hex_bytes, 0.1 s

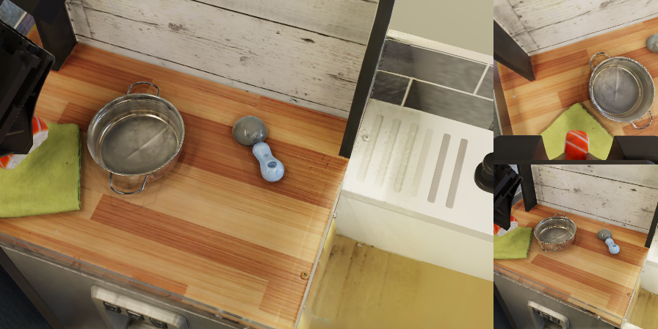R -217 535 338, 30 87 40, 79 1 -62, 19. Camera 596, 0 86 50, 100 0 0

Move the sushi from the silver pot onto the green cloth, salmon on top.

7D97FC8327F97FC7F8D4C
